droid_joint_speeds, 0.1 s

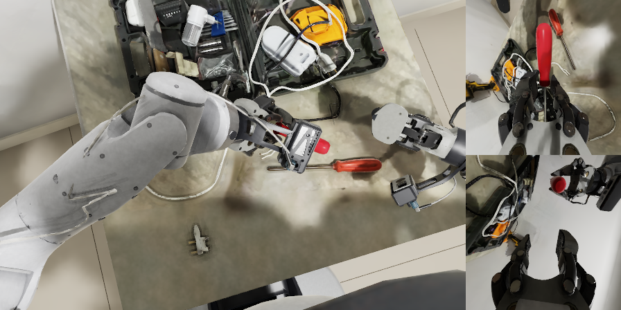R joints -36 19 1 -126 -147 39 1, 329 -263 200, 66 74 -14, -30 43 85, 51. L joints 17 -68 -20 -98 56 -57 -35, 361 -109 169, -3 -66 -75, -70 55 -45, 21. Camera 224 11 814, 17 -5 -98, -28 -96 0

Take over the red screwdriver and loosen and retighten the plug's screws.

[-0.02, -0.04, -0.14, -0.27, -0.30, -0.22, 0.34, 0.58, -0.08, -0.32, 0.01, 0.35, 0.19, -0.01, 0.12, 1.00]
